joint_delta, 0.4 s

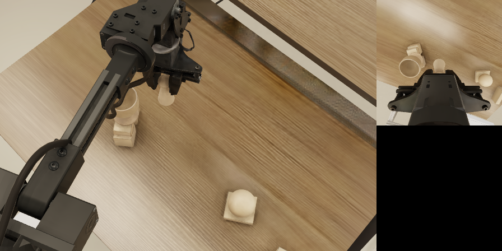R joints 21 10 -6 1 85 -4, 320 119 163, 0 1 -100, 41 -91 -1, 19. Camera 85 -139 748, 32 29 -90, 67 -74 0

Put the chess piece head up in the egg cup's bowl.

R578478500496522569493
